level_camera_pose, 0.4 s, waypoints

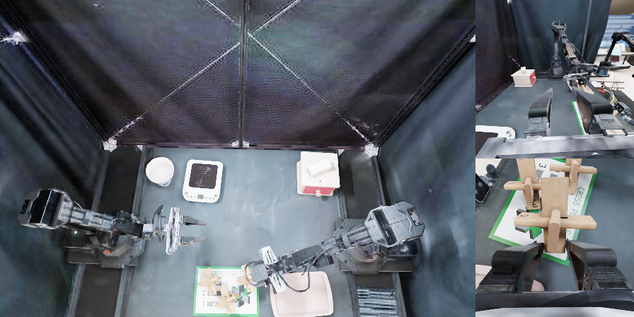R 70 1183 98, -60 78 -17, -31 -4 95, 28. L -110 1034 225, 100 -7 -3, -3 -5 -100, 41. Camera 1257, 0 90 43, 100 -1 0
R517796274440578483469496595028 L472759306600493497497495400041

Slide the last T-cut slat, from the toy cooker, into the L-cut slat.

R517801273430568479472500596000 L472762304600497495495496400041
